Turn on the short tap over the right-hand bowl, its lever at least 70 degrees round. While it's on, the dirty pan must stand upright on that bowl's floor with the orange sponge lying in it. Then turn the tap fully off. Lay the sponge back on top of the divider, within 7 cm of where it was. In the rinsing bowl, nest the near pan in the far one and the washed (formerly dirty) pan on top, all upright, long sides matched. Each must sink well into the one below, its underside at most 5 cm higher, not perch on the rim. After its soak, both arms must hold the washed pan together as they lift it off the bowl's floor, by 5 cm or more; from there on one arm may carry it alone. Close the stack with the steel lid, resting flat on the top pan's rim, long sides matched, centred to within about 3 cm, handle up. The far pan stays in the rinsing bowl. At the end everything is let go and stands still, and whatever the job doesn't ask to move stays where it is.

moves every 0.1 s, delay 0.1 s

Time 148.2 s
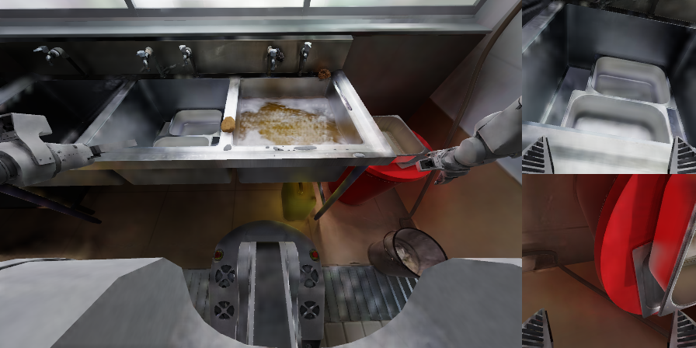C557 R687644352552580531492469595119e614500300 L381599344503558582599484507119e394555198 E500557

B520511498
B520511498
B520511498
B520510497
B520510497
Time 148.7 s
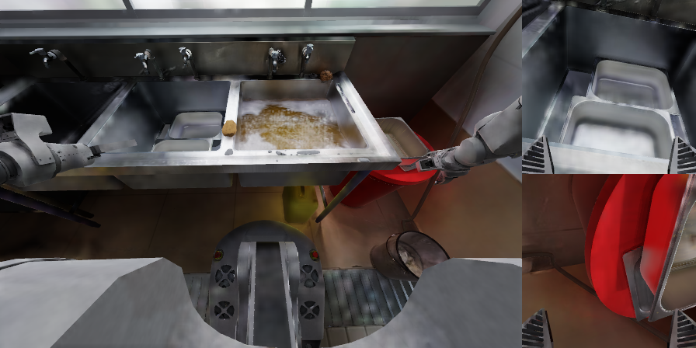C557 R686645350552580530494469595119e611501299 L379601347505558582599484505119e389556201 E500557

B521510497
B521510498
B521511498
B520511498
B520511497
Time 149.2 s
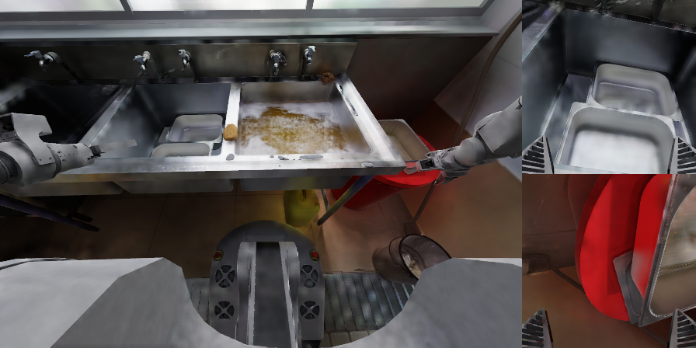C557 R686644353552580531492469595119e612500300 L379600345503558582599484507119e392555199 E500557

B520510498
B520510498
B520510498
B520510497
B520511497
